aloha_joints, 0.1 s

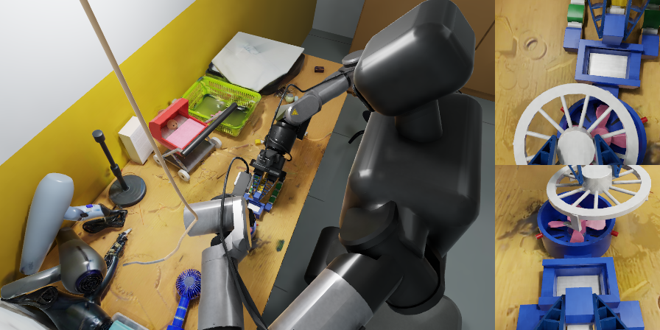R joints -45 -57 60 -107 76 -35 32, 308 23 47, 0 82 -57, 100 1 0, 18. L joints -45 75 -44 -125 -94 -58 -62, 326 133 89, 14 -48 -87, -99 -14 -8, 26. Camera 118 469 866, 27 -53 -81, -89 -45 0
[-0.778, 1.316, -0.769, -2.181, -1.644, -1.018, -1.079, 0.26, -0.785, -0.999, 1.050, -1.871, 1.332, -0.616, 0.558, 0.18]

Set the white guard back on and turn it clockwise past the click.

[-0.762, 1.321, -0.768, -2.215, -1.689, -1.016, -1.112, 0.00, -0.785, -0.999, 1.050, -1.871, 1.332, -0.616, 0.558, 0.00]
